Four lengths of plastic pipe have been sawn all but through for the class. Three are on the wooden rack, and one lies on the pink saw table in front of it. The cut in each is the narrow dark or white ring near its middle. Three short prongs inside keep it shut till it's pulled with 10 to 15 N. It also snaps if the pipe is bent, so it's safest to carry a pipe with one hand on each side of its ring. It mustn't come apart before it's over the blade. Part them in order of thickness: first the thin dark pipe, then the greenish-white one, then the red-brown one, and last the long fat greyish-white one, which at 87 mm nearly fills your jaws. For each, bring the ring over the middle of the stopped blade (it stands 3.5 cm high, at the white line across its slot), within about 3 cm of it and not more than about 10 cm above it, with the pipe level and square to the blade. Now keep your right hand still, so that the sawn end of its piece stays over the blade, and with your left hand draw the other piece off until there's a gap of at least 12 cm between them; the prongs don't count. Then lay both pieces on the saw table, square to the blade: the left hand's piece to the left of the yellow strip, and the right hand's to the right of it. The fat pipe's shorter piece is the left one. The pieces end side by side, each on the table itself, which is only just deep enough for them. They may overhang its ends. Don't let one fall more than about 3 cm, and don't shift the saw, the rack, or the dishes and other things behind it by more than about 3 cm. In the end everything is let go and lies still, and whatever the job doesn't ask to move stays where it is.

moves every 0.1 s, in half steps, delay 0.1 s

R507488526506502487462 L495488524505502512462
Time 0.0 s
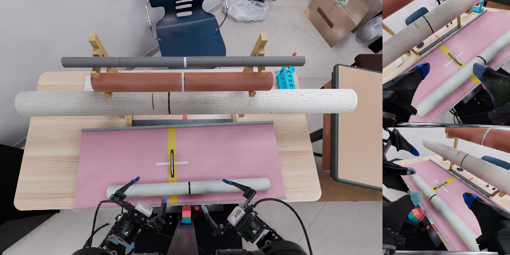C573 R518656244430525567566489574092e571610171 L474659248542541581580527446092e438611164

R516478553513504475462 L489474548510502521462
R512474547514502480477 L494470544511502514476
R512472548515502479495 L494470544512504517494
R515474559514504471500 L489468553511504523500
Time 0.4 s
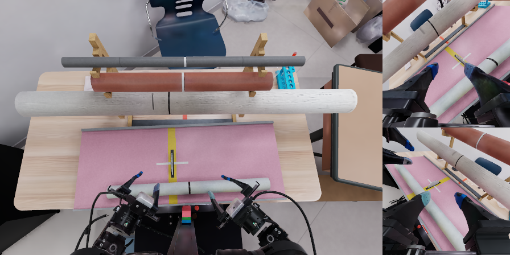C573 R521653251435530570566477571055e571612172 L472656255537542583576538447054e437615166

R510472547514502480500 L492470543512502517500
R510472547514500480500 L495470542512504517500
R515474559514502471500 L490470551511504523500
R512472548515502479500 L495470542512504517500
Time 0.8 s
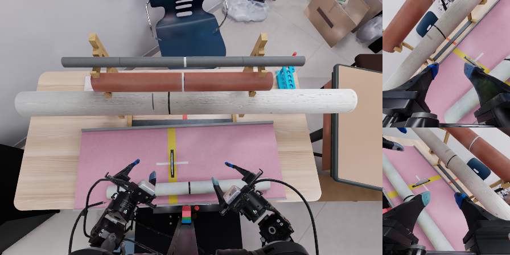C573 R523649261442534574563460567054e572616176 L469651265532542585568552448054e436622172

R511472546514502480500 L495472540510504516500
R516472557514504471500 L491470549509504522500
R511472546514502480500 L495470540510504516500
R509468545514500480500 L495466540511504519500
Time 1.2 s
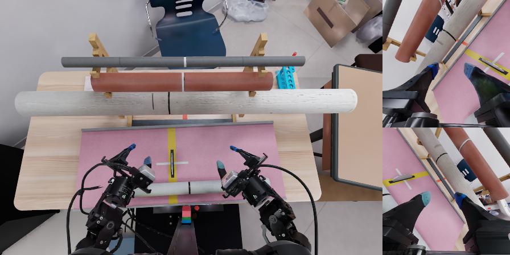C573 R527644272450536579557444561054e573621183 L467645275527540587559564452054e434628180

R515466555515502470500 L491462549512504526500
R519448565522504466500 L489446557517506529500
R519446561519504467500 L489446553514506530500
R520442559520504465500 L486444549514504530500
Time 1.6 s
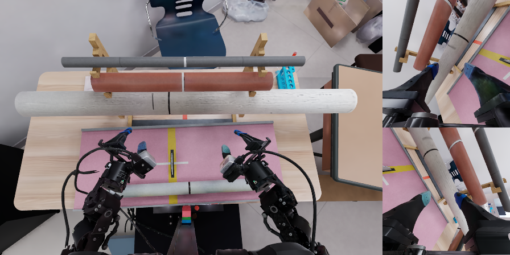C573 R530637283460537584545429554054e575626193 L464637285523537590545578457054e431633192

R520438557522504466500 L485442548513504527500
R521436555522504466500 L486442546512504529500e452476577
R522438554520504465500e529478575 L485440548514504530500e447462579
R524438555517504466500e534466575 L483440547513504531500
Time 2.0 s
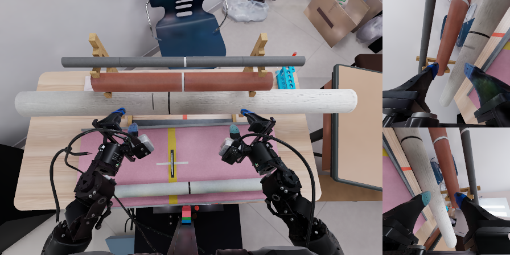C573 R534626294471534589527413542054e578628207 L461624294518532593527589464054e425632207

R524440555517506466500 L484442546512504529500
R522446558518506469500 L486448551512504526500e474460561
R520452562517506471500e509472563 L487456556510502525500e475454559
R511474555509504482500e508470551 L492476547507500517500
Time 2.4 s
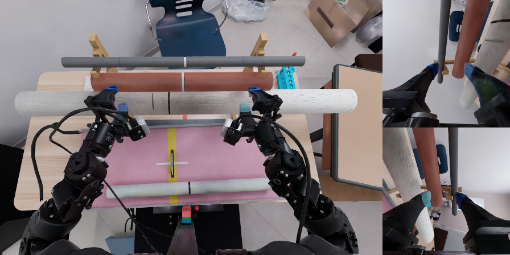C573 R538615305481529594507405531054e581623220 L458613305514527595508596472054e420626220

R506492541504502491500 L500494536503502508500
R504500531 L504508527
R503500526502502496500 L503506521e489476517
R501500521e507480517 L503506517e484470514
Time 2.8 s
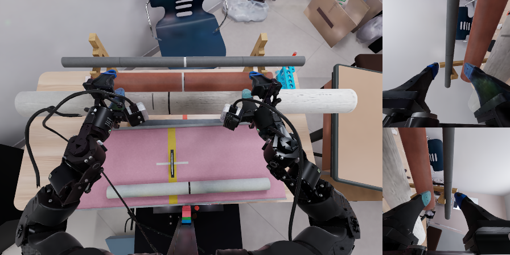C573 R539613313484527595502404527054e581620227 L458611312513525596502597474054e420622227

R499500515e511474514 L496502516500498504500
R508498515 L499504515
R507498517502502496500 L500504513
R503500517 L503506513499502502500e491480509
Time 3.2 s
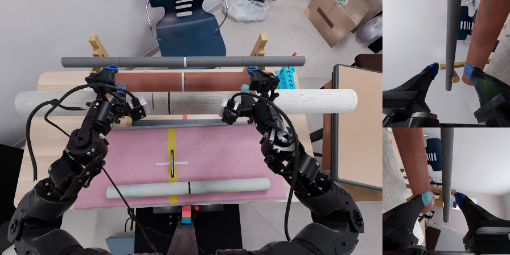C573 R539613316484527595501404527054e582618230 L457611315512525596501597475054e418619229

R501500512 L503504508e487476507
R502498505e507484504 L496504503
Re510484503
R506498501 L500504500
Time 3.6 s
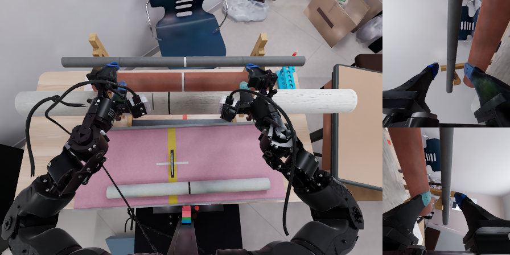C573 R538613318483526595500404527054e581617232 L458611317513525596500597475054e417617231

R504498500 L501504498
R504500500 L501504498
hold
hold
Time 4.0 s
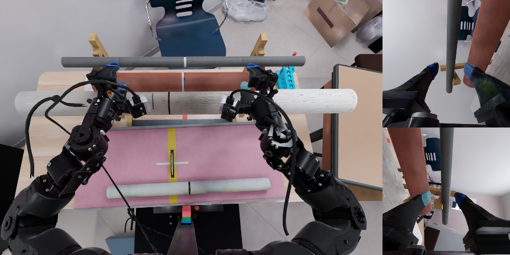C573 R538613318484526595500404526054e582616232 L458611317513525596500597475054e417617231

hold
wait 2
R502500519 L504508518
R501500534 L508512533
R502500537 L506512537
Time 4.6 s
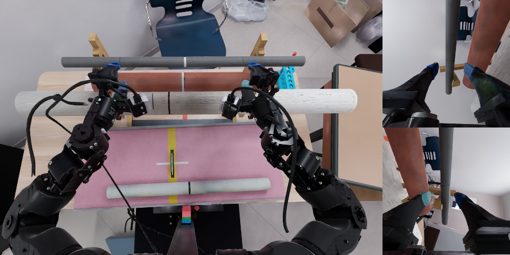C573 R539613320485526595500404526054e582616233 L458612319513526596500597474054e418617231

R500502527 L503506526
R498504521 L501504521
R495506518e497490514 L502502519e500488513
R495506515e500488513 L500502518e500486513
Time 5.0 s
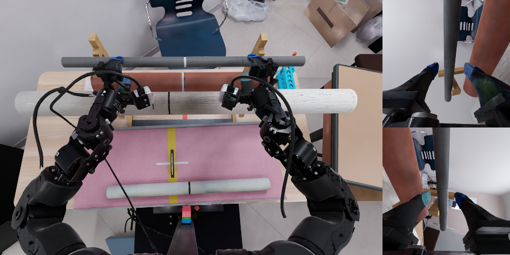C573 R539613325485526595500404526054e580616236 L460614324514526596500597474054e420618235

R496504516 L498502517
R497504514 L498502517
R496504513 L503502517
R494504513 L502500514
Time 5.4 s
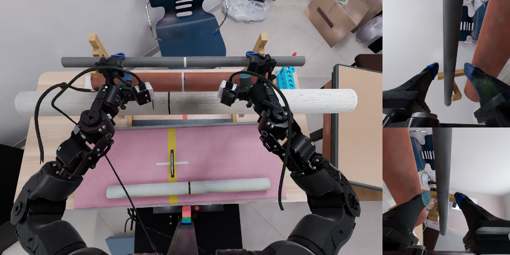C573 R539614328485527595500404527054e579615238 L460615327513526596500597474054e421616237

R497502510502500501460 L501498507502498501460
R498500504502500501460 L501498503502498501460
R497500501500500500461 L501498503502500501461e496492503
R496500500500500500473 L500502500500500500473e495492502
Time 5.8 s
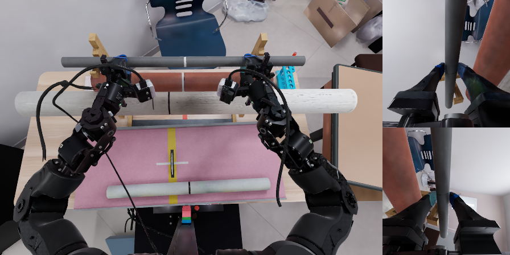C573 R539615330486526595500404526027e578615239 L460615328513524596500597475027e422616238

R496500500500498500473 L500502500498500499473
R496500500500498500473e504492502 L500502500498500499473
hold
hold
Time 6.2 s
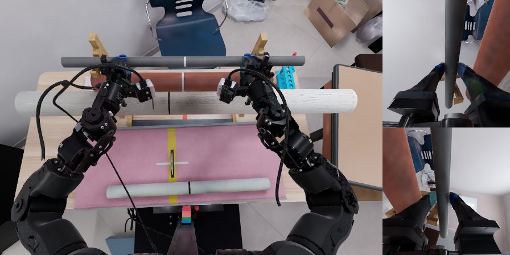C573 R539615330486526595500404526027e578614239 L460615328512524596500597475027e421616238

hold
hold
R498482499 L503482499
R498462499 L503464499
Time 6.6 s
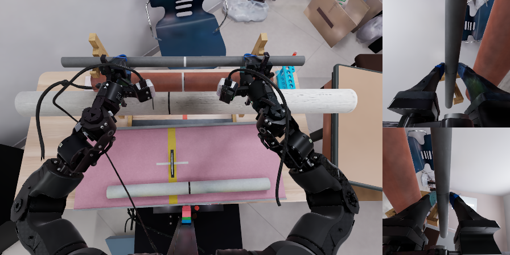C573 R539615330486527595500404527027e579614240 L460615328513526596500597474027e421615238

R499456484498500499490 L499458484499500502490
R498458468497500501490 L500456469499500502490
R495484448492498503490 L502480447493500501490
R494502436488498501490e530474471 L501498436490500502490e468476470
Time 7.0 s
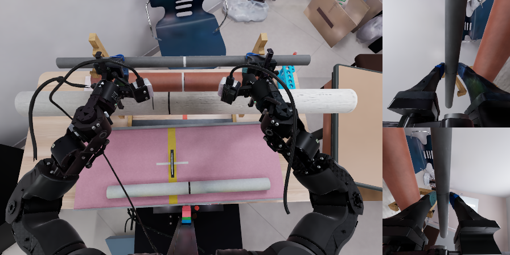C573 R539609325486531594499405531027e580612239 L460610324512531594501595469027e419613238

R493514434486498502490e531472469 L502512434488502501490e465472467
R493522438487498500490 L500520437487502503490
R494530441487498500490 L497526440487500503490
R491536446484498501490 L498532445487500503490
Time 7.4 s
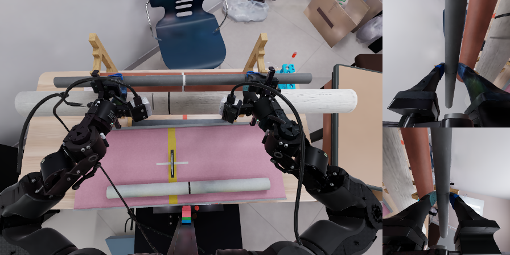C573 R538613313486541590499409541027e585608234 L459614311512541590501591459027e414609231

R490540453486498502490 L497538452488500501490
R490548457484500501490e512490481 L494546454487500500490
R488554458481498502490e510490485 L491550455484500501490e483480467
R488556461484498501490 L494550459487500500490
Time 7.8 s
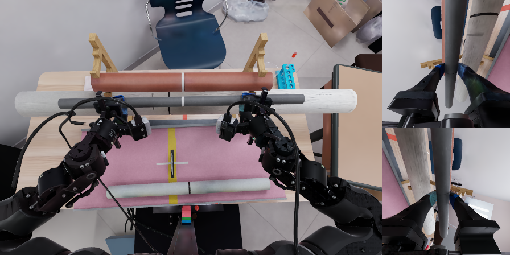C573 R537623303486551585499414552027e588607229 L458623301512551585501586448027e411607225

R488560462484498501490 L495556462486500502490
R488566462481500502490 L493562461484500501490
R491538478490500502490 L496534478493500501490
R491538478490500502490 L496536476491500500490
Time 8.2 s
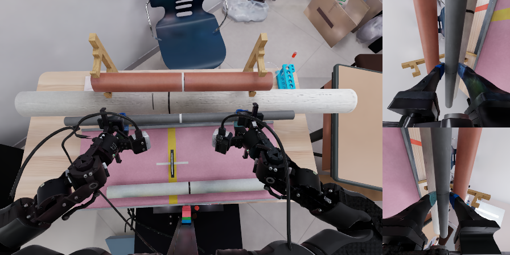C573 R535634296485561578498421561027e588608227 L456635293511561579502579439027e408605220

R490552470486500502490 L492546471489500499490
R488566462481498502490 L491562460484500501490
R491538478488500501490 L496536476491500500490
R491538478488500501490 L496536478491500500490
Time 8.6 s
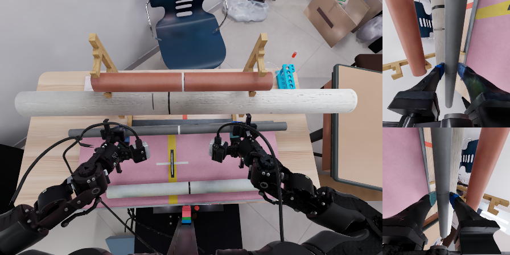C573 R534644290485568572498427568027e588609225 L455644287511568573502573432027e407603217

R488552470486500502490 L494548472489500499490
R488568462481500502490 L493564461482502500490
R491540478488500501490 L496538478491502500490
R492538480488498501490 L496536478491500500490
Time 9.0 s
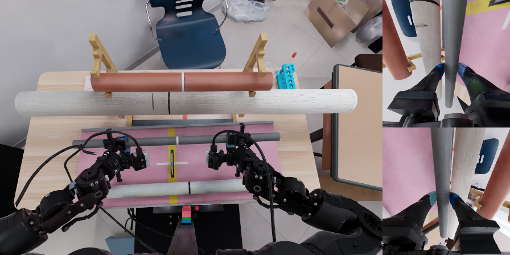C573 R532654284485575565498434575027e587612225 L453654281511574566502566425027e407603215

R489552472486498502490 L494548472489500499490
R487562464483500503490 L494558463485500499490
R492540476488500501490 L496538476491502500490
R493532483491500500490 L496528485494500499490
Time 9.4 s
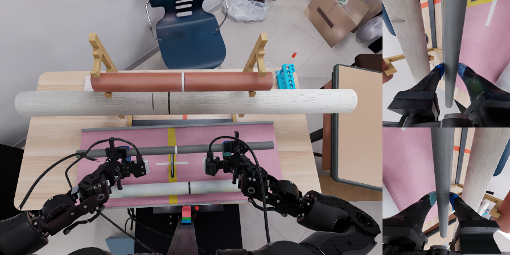C573 R531664279485580557497442581027e586614224 L452664276511580559503559419027e407603214

R492532485493500501490 L498526486496500500490
R491532482490500502490 L497528483493502501490
R496524487493500501490 L500524487494502499490
R496520489495500502490 L502518492
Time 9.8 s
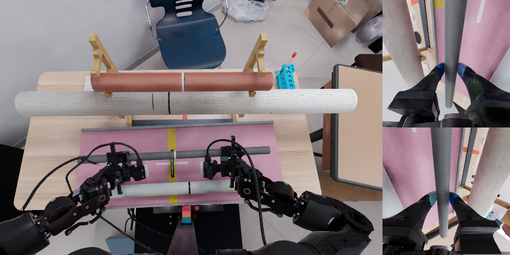C573 R530669276485583553496446584027e585616224 L450669272511583555504554416027e407604214

R496518489 L502514492498502499490
R496514491496500500490 L501512494498502499490
R495514493 L501512494498500499490
R496514494496500500490e495512493 L502512492497500501490
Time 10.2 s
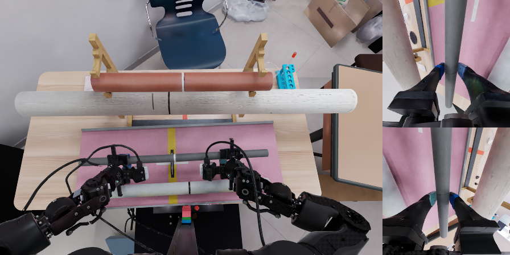C573 R529672274485585551496448585027e584617224 L450672271511585552504552415027e407605214

R497514492 L502512492
R497508496 L501506498
R496504498
R498500499 L504498504
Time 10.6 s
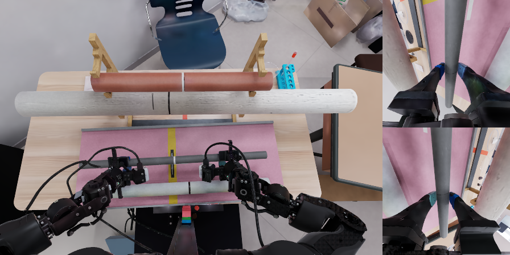C573 R529674273485586549496450586027e584619223 L450674269511586550504550414027e408605214

L504498504
hold
hold
hold
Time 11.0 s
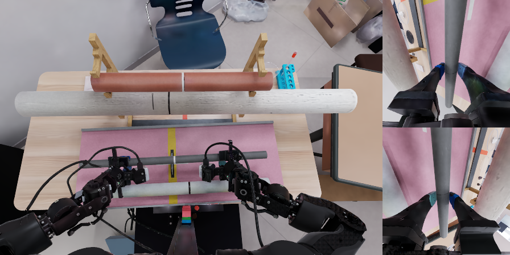C573 R529674273485586549496450586027e583619223 L450674269511585551504551414027e408605214

hold
L485500499
L468500497
L444500496
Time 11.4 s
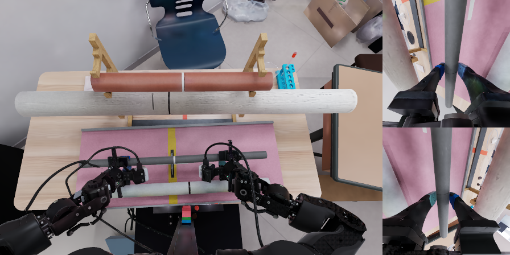C573 R529674273484586549496450586027e583619223 L449674269513585551503551414027e407604213

R505502503 L423502497
R508502502 L417502496499496506490
R518504505501504494490 L401504497498492513490
R528506507501506489490 L381504501498490517490
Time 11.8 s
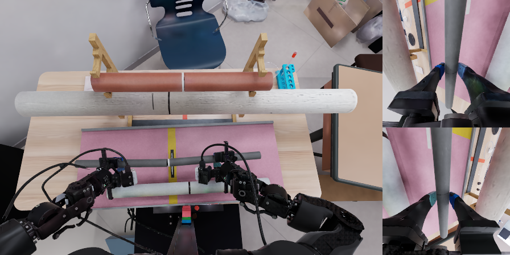C573 R524673272477585547496451587027e583620223 L444674268522583550503551414027e406597211

R535508511502508487490 L369506502499488520490
R507500504 L437502497500496504490
L453502495
L452500498
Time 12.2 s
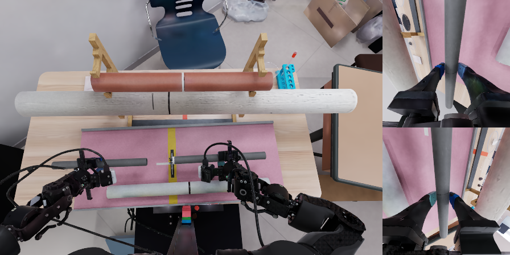C573 R528675273484586549496450587027e583619223 L426674268514585551503551414027e405592209

L449498499
L461500498
L468500497
L472500497
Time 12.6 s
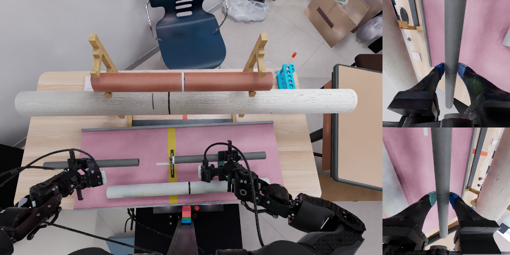C573 R528674273484586549497450587027e583619223 L419675268514585551503551414027e405590209

L474498498
L474498498
L476498499
L476498499
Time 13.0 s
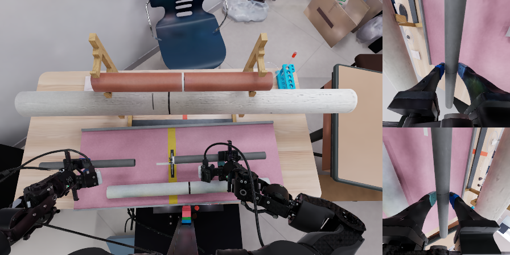C573 R528674273484586549497450587027e583619223 L416675268514585551503551414027e405590209

L480498499
L485498499
L490500497
L492500498
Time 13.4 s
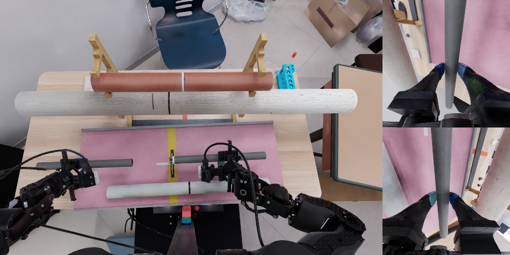C573 R528674273484586549497450587027e583619223 L414675268513585551503551414027e405590208

L491498500
L491498500
L493498501
L496498500
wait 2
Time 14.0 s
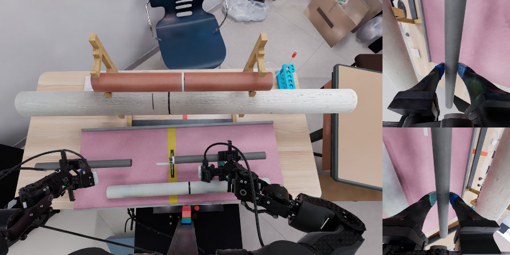C573 R528674273484586549497450587027e583619223 L413674268512585551502551414027e405590209

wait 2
R510506525 L514506525
R518510549504500500490 L529510553
R526510560505502498490 L539506564
R520508557504502500490 L533502568
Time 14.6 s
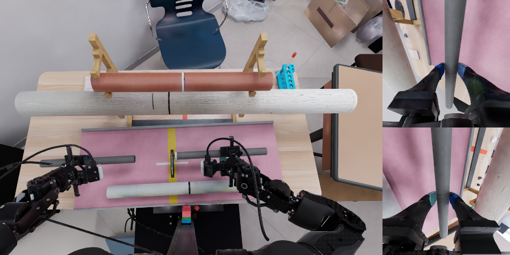C573 R531676278484585550497449586027e583619224 L417677272512586549503549413027e406595210

R521510560504502500490 L531506567
R522508558505502498490 L534504566
R522512558504502500490 L531508563
R517516555 L526510560
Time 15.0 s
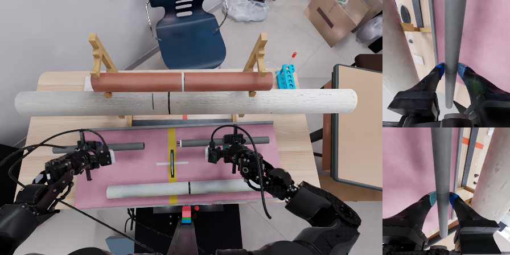C573 R534678289483583552497446584027e581620228 L423679284512586549503550413027e408605216

R518516549503502499490 L524508555502498501490
R512508530 L513502536
R504514518 L507508526500500500490
R501522516 L504518520
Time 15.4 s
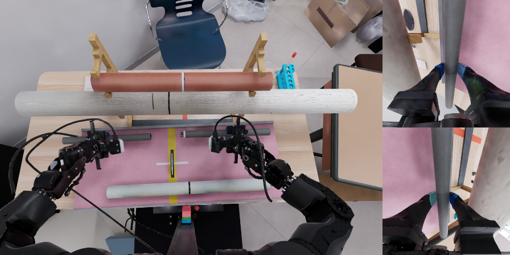C573 R537681297484582554498445583027e579621231 L428681292511586550503550413027e411612221

R499524515 L506518519498500499490
R503520513496500498490 L509516513
R499514511 L505512512
R501510512 L504512509
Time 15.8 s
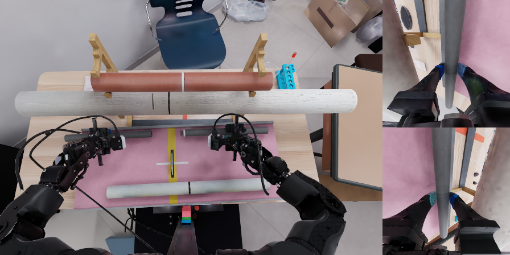C573 R537685300484583553498446584027e577622233 L428685295511587549503549413027e414615225

R498512508 L506510510498502499490
R500512509 L507510513e507498521
R498512508 L505510512e505498521
R499506506498500499515 L503504508500500500515
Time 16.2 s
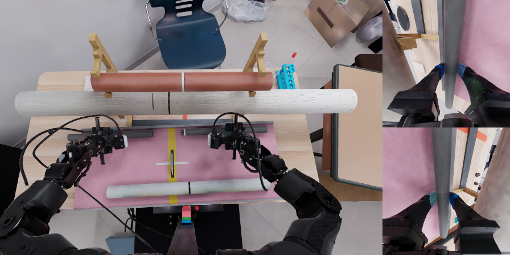C573 R538687301484583553498446584027e575623234 L429688296511587547503547412027e415616227

R498502504499500502515 L503498508500500500515
R498500504499500502513 L504496504500500500513
hold
hold
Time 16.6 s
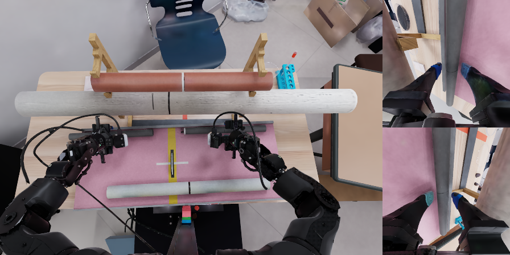C573 R537688302484583553498446584042e575623234 L428688298510587548503548412041e415615228

hold
hold
hold
hold
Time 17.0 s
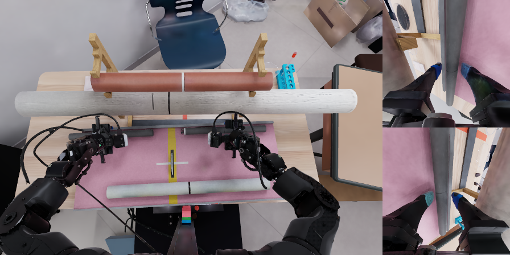C573 R537687302484583553498446584042e575623234 L428688297510587548503548412041e415615228

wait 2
R504480484500500500510 L499478488500500500510
R506458470500500500510 L496456478500500500510
R505460453495498502521 L506458461498500499522
R502472443489498504517 L526472444493502496517
